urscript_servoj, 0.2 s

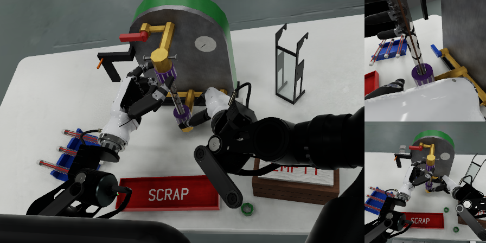R joints 70 -21 -7 96 -42 -43 -36, 439 -30 85, 24 88 -41, 92 -34 -18, 62, tips -43 111 191, -41 188 203, -49 122 151, -69 128 142, -89 134 133. L joints -14 -6 -47 -94 72 35 1, 440 -10 224, 51 -76 41, 85 53 -7, 36, tips 37 93 198, 40 163 210, 44 111 154, 66 116 149, 87 119 142. Camera 6 -209 714, 53 25 -81, 13 -97 -22
servoj([1.2177, -0.3696, -0.1213, 1.6812, -0.7338, -0.7444, -0.6222]) # right
rq_move(89) # right
set_thumb([-0.043, 0.111, 0.191]) # right
set_index([-0.041, 0.188, 0.203]) # right
set_middle([-0.049, 0.122, 0.151]) # right
set_ring([-0.069, 0.128, 0.142]) # right
set_little([-0.089, 0.134, 0.133]) # right
servoj([-0.2401, -0.1101, -0.8193, -1.6394, 1.2569, 0.6031, 0.0210]) # left
rq_move(167) # left
set_thumb([0.037, 0.093, 0.198]) # left
set_index([0.040, 0.163, 0.210]) # left
set_middle([0.044, 0.111, 0.154]) # left
set_ring([0.066, 0.116, 0.149]) # left
set_little([0.087, 0.119, 0.142]) # left

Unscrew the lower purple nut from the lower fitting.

servoj([1.2161, -0.3483, -0.1195, 1.6680, -0.7315, -0.7475, -0.6262]) # right
rq_move(96) # right
rq_move(200) # left
set_thumb([0.037, 0.092, 0.198]) # left
